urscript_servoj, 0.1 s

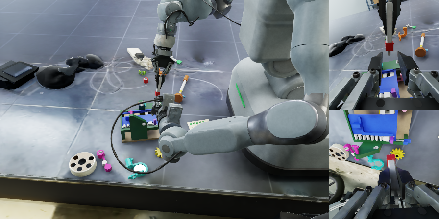R joints -45 60 -11 111 145 35 73, 377 -8 245, 15 43 -89, -97 -13 -22, 12. L joints 47 -44 22 -75 -26 -37 44, 376 46 224, 16 -97 -19, -97 -12 -23, 24. Camera 368 863 873, -1 -76 -65, -100 2 0
servoj([-0.7804, 1.0389, -0.1961, 1.9344, 2.5357, 0.6154, 1.2787]) # right
rq_move(225) # right
servoj([0.8267, -0.7746, 0.3901, -1.3127, -0.4529, -0.6429, 0.7695]) # left
rq_move(194) # left

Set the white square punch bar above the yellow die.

rq_move(255) # right
servoj([0.8495, -0.7839, 0.3499, -1.3160, -0.4440, -0.6378, 0.7910]) # left
